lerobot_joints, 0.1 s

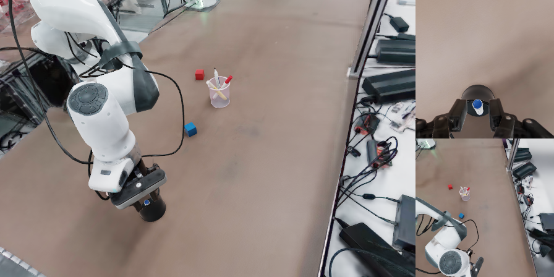R joints -26 29 -13 -101 7 130 -11, 528 -398 113, 0 -1 -100, -49 -87 1, 30. Camera 902 -625 751, -36 57 -74, 90 43 -11
{"j1.pos": -25.8, "j2.pos": 29.3, "j3.pos": -12.5, "j4.pos": -100.8, "j5.pos": 7.1, "j6.pos": 129.7, "j7.pos": -11.2, "grip.pos": 47}

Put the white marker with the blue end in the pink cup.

{"j1.pos": -25.8, "j2.pos": 29.3, "j3.pos": -12.5, "j4.pos": -100.7, "j5.pos": 7.0, "j6.pos": 129.7, "j7.pos": -11.2, "grip.pos": 41}
